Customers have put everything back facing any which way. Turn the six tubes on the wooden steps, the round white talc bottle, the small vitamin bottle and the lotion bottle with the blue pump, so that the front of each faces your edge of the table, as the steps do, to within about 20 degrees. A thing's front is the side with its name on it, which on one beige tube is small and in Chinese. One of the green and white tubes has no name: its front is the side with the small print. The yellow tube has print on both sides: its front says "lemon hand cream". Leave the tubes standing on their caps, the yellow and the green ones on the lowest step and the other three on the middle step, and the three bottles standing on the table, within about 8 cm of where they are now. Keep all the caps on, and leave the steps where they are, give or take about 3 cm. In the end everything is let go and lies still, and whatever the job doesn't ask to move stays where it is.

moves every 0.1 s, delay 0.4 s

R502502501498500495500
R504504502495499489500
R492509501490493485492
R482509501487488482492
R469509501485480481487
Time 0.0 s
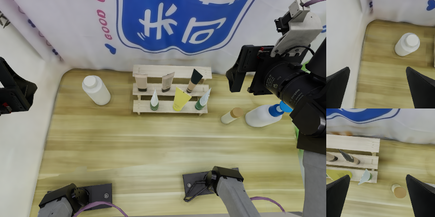C572 R561591308489556582599502512087 L425588293493557582600498509087

R463511502483476481491
R460514502482472482486
R459516502483470484491
R458516502483468488487
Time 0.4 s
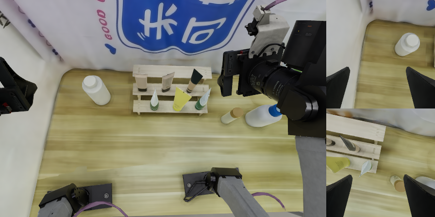C572 R554598307487571569597494525078 L425588293493557582600498509087

R457516501482468491491
R461515502484472494489
R464513502486475497493
R475507501492483499494
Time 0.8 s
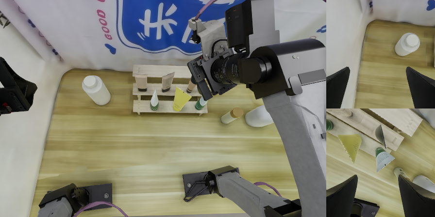C572 R540607306482589541582490556062 L425588293493557582600498509087

R483502501496489501500
R491496501499494502500
R493494502501496502500
R493494503501497502500
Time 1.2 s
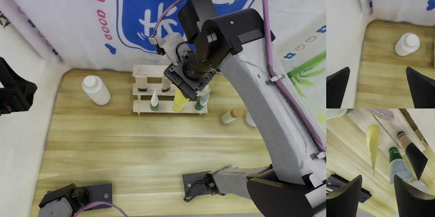C572 R529615305484598515563498578049 L425588293493557582600498509087

R494495502501498502500
R494495502
R494495502
R495496502
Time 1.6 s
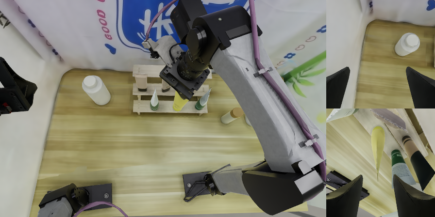C572 R527616305484598511558501581047 L425588293493557582600498509087

R496498501
R498499500
hold
hold
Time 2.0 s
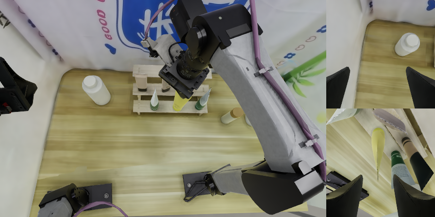C572 R526615305483598512558500582047 L425588293493557582600498509087

hold
R501504499501499500500
R502508498503499501500
R502518497502498501492
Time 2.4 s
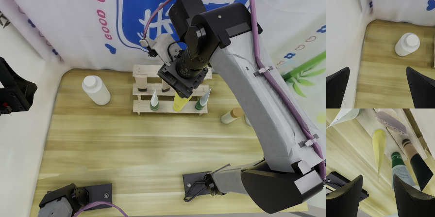C572 R526615305482598512557501582047 L425588293493557582600498509087

R504524493501499500492
R504524493501499500492
R504522493
R504518494499500499500
R503515495498500499500
R502509496499500499494
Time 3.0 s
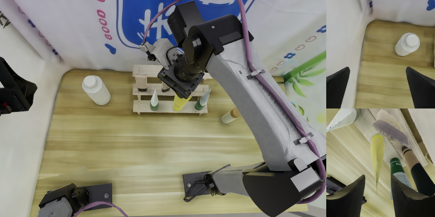C572 R525621307481597513556500583039 L425588293493557582600498509087

R502508496499500499494
R503507496
R503507496
R503507495
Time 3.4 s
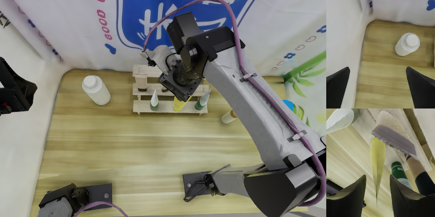C572 R525626306481597512555500583035 L425588293493557582600498509087

R503507495
R503504497499500500494
R502501499500500500494
hold
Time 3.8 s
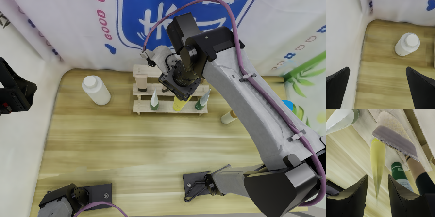C572 R525626306481597512555500583031 L425588293493557582600498509087

hold
hold
R501498500
R501498500501500500475
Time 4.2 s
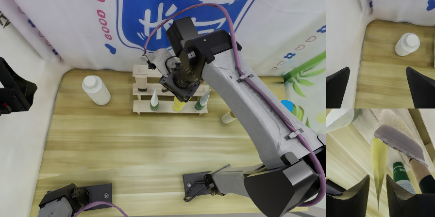C572 R526628305482598510555501584025 L425588293493557582600498509087

R500498500501500501475
R500498500501500500485
R500498500500500500485
R500498500500501500485
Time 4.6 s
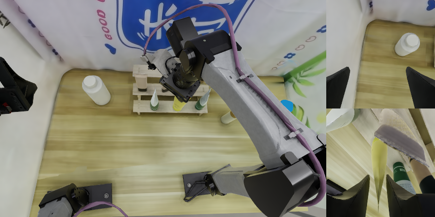C572 R526628305482598510555501584021 L425588293493557582600498509087

R499491503502498501490
R498483505503495501490
R497483506503485501490
R494484510504476502490
R495489509504467501490
R495493507503461501490
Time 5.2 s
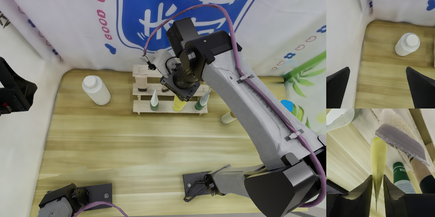C572 R526628305482598510554501584016 L425588293493557582600498509087

R496496506501463500490
R496497505500466500490
R496506504499476500490
R497515502497483499490
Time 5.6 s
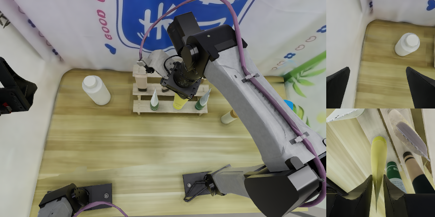C572 R526624305480598508534500594016 L425588293493557582600498509087

R498516501496490499490
R498518500496495499490
R498513501497497500490
R498509500
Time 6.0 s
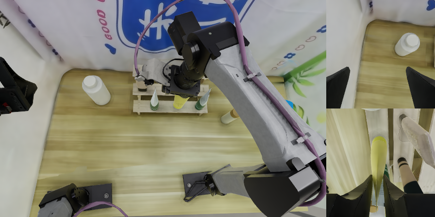C572 R526623305479598503504498600016 L425588293493557582600498509087

R498507500
R498507500
R498507500
R499507500
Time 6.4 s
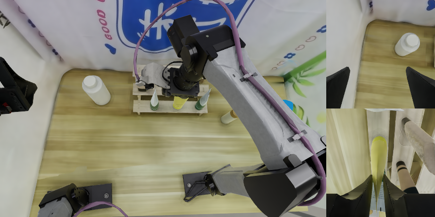C572 R526625305479598501498498600016 L425588293493557582600498509087

R499507500
R499505500
R500503500
hold
hold
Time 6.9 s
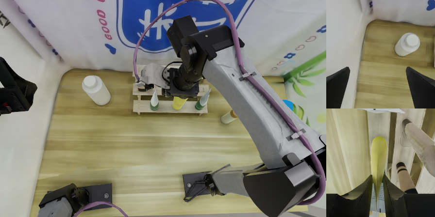C572 R525626305479598500497499600016 L425588293493557582600498509087

hold
R500500500500501500519
R500500500500501500519
R500500500500500500516
R500500500
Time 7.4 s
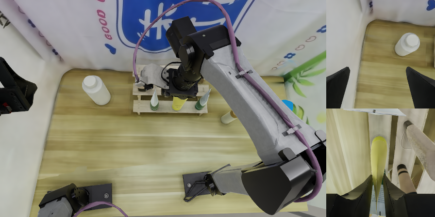C572 R525627305479598499497501600016 L425588293493557582600498509087

hold
hold
R499490502502500500500
R498480503503500501500
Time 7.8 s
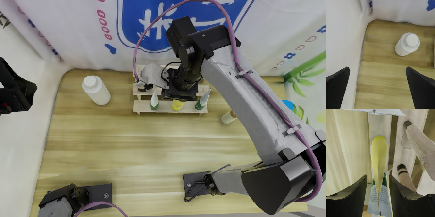C572 R525627305479598499497501600034 L425588293493557582600498509087

R498470505504498501507
R497463508506496502507
R492453513515490505509
R488444517524485509506
R483448520527479508505
R478452523529475508500
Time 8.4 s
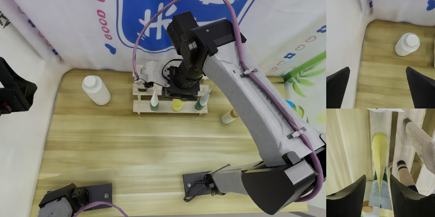C572 R525622305479598499497500600039 L425588293493557582600498509087

R474475523513474501500
R474497522498475494500
R478512520490481491500
R483520515488486492500
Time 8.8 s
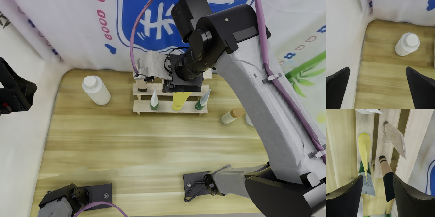C572 R522610311472595514485481597047 L425588293493557582600498509087

R489507508495491496500
R491495505501494500500
R493489502503496501500
R494491501503497501500
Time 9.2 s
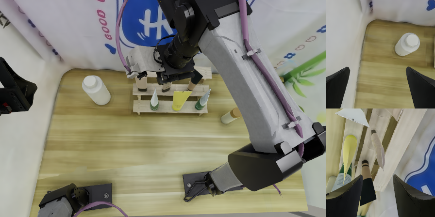C572 R516611317475597504464487592047 L425588293493557582600498509087

R494494500502497501500
R494495500502497501500
R495495500
R497496501
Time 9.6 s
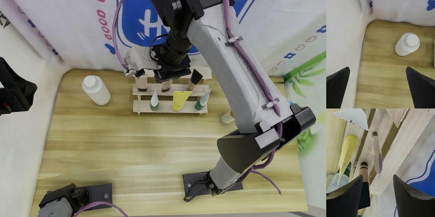C572 R515613319477597499460492591047 L425588293493557582600498509087

R499498500
hold
hold
hold
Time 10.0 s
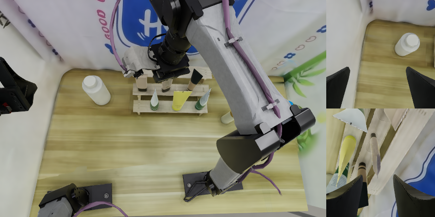C572 R514612319477597500458490590047 L425588293493557582600498509087

R500509499498500499500
R500517499497499498500
R502527497494499497494
R502533497493499496494
R502534497493499496492
R502533498493499496500
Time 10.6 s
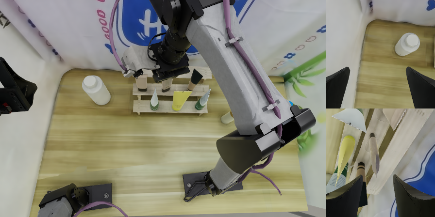C572 R513612319477597500457490590047 L425588293493557582600498509087

R502525498494499497500
R502518498495500498500
R502512498497500498494
R502509498498500499494
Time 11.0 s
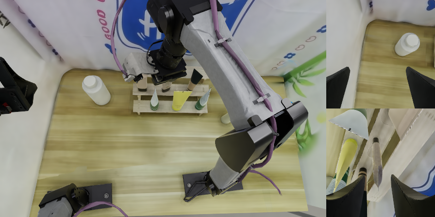C572 R513619319479598495456495590039 L425588293493557582600498509087

R502509499
R502509499
R502508498
R502507498
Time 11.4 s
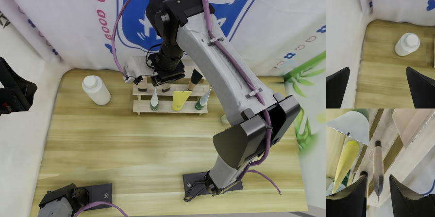C572 R513623319481598492455498590034 L425588293493557582600498509087

R501504500499500499494
R501502500499500499494
hold
hold
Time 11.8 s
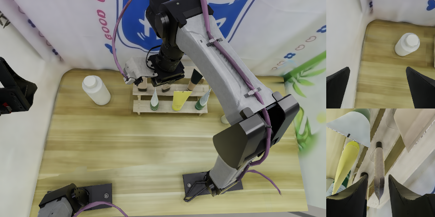C572 R514624318481598491455500589032 L425588293493557582600498509087

hold
hold
R500498501501500500474
R500498501501500500474
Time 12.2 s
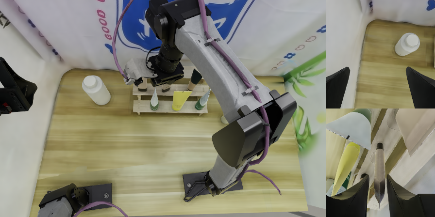C572 R514625318482598490455501589027 L425588293493557582600498509087

R500498501501500500487
R500498501501500500488
R500498501501501500489
R500498501501500500489
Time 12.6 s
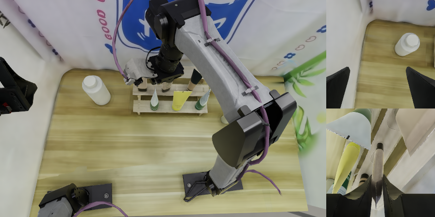C572 R514625318482598490455501589013 L425588293493557582600498509087

R500491501501504500490
R500484502501508501490
R500482502501519500490
R501486501500528500490
R504492499500533500490
R505493499501534500490
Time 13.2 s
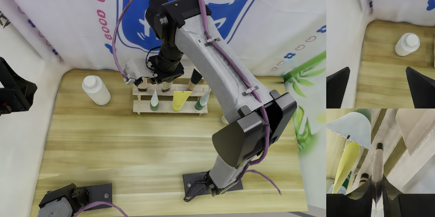C572 R514624318481598490456501590012 L425588293493557582600498509087

R507495502502529500490
R511498502502524500490
R510499501502516500490
R509498499502510500490
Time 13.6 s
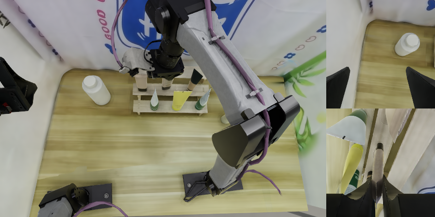C572 R513621319479598495476500597012 L425588293493557582600498509087

R503501497501505500490
R498504496499502500490
R499502496
R500501497
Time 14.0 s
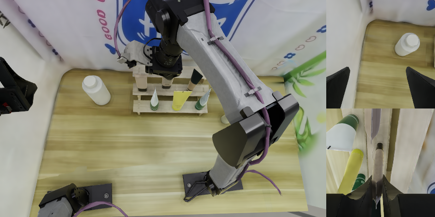C572 R514623320479598499495500600012 L425588293493557582600498509087

R500501496
R500501496
R500501496
R500499497
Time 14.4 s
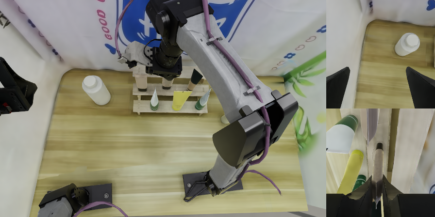C572 R514624320479598499497501600012 L425588293493557582600498509087

R499498498
R499497499
R500497499
R500497499
R500497499
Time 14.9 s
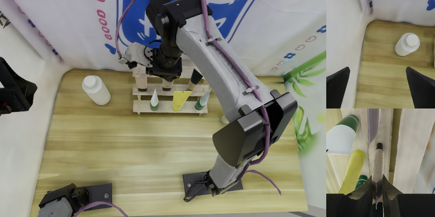C572 R514625320480598498498502600012 L425588293493557582600498509087

R500497500
R500497500
R500497500
R500498500
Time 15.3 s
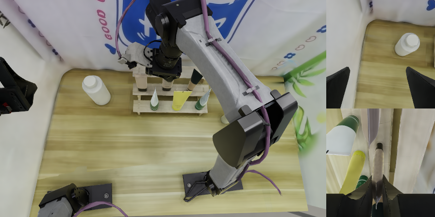C572 R514625320480598498498502600012 L425588293493557582600498509087

hold
hold
hold
hold
R500500500500499500525
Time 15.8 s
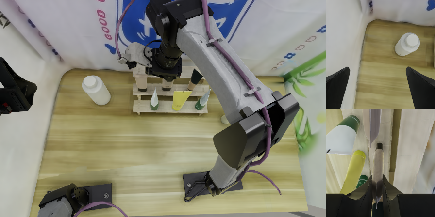C572 R514625319479598498498501600012 L425588293493557582600498509087

R500500500500500500525
R500500500500500500520
hold
hold
hold
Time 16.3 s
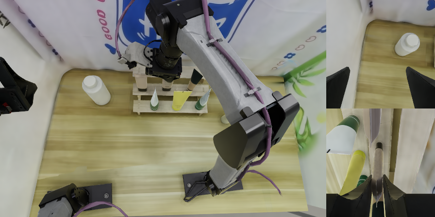C572 R514625319479598499498501600025 L425588293493557582600498509087

hold
R500487501503500502500
R499474502506500503500
R499465501507503505508
R498460502508506506508
R503458499506514508509
R507458497503520510500
R517462498501529512500
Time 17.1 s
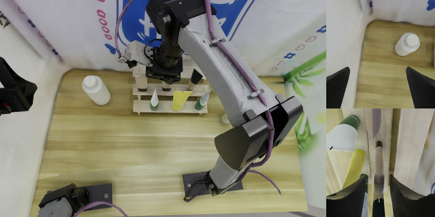C572 R514621319478598501498499600037 L425588293493557582600498509087

R526467500499535513500
R532482500496538513500
R533494500493538514500
R533504500493535513500
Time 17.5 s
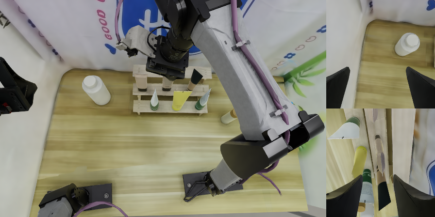C572 R515609318472596510511493599047 L425588293493557582600498509087

R533510500493532512500
R526513501494524508500
R520513502494517505500
R510510502496510503500
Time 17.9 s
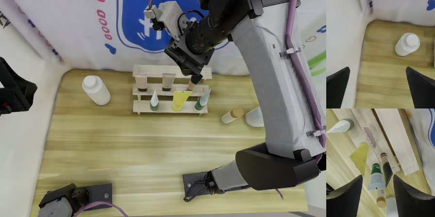C572 R527602318466592521547497588048 L425588293493557582600498509087

R504507502497505503500
R502505501498503502500
R501504501498502502500
R501504501498502501500
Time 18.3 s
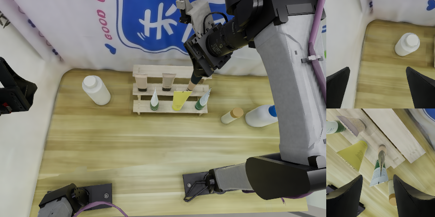C572 R536605318466590526567504574048 L425588293493557582600498509087

R501503501
R501503501
R501503501
R500503501
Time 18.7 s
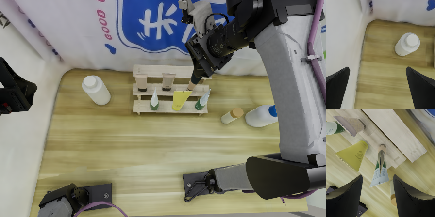C572 R537606318465590526569506572048 L425588293493557582600498509087

R500503501
R500503501
R500503501
R500503501
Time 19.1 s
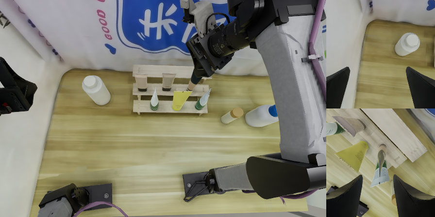C572 R537606318465590526570507571048 L425588293493557582600498509087

R500502501
R500502501
R500502501
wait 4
R500506500502499500500
R500513500503497500500
R501524497502497500493
R501526495503497500493
R501524495503497500492
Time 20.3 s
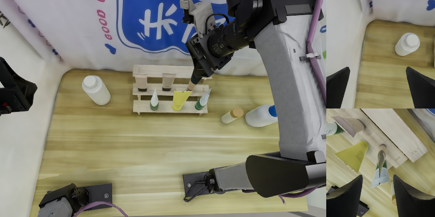C572 R537607319465590525570507571048 L425588293493557582600498509087

R500522495503497500500
R500517496502498500500
R500512496501499500500
R500502497502499500494
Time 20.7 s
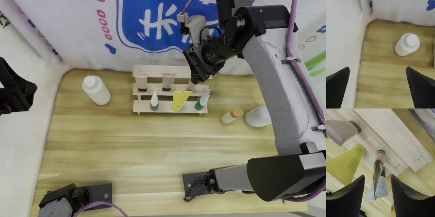C572 R537619320465590524569508572041 L425588293493557582600498509087

R500496498503499501494
R500494498503499501500
R500493498503498500500
R500492498503498500500
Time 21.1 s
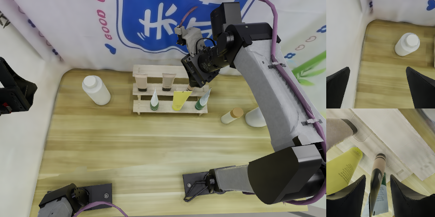C572 R537627319465591523569509572037 L425588293493557582600498509087

R500492499503499500500
R500492499503499500494
R500494499503499500494
R500497499
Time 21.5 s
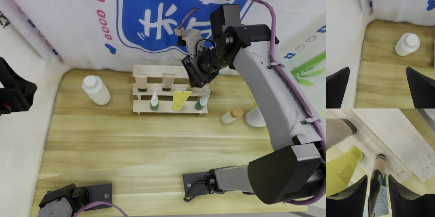C572 R537628319465591522569509572032 L425588293493557582600498509087

hold
hold
hold
R500501501500500500474
